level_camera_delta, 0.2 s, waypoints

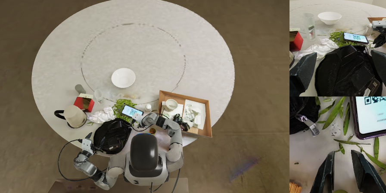R -26 1113 372, -29 94 18, 55 1 84, 23. L -282 965 250, 35 24 91, 94 -4 -35, 82. Camera 1140, 0 88 48, 100 0 0

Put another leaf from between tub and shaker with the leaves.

R500508500499499499501 L500500500500500500500
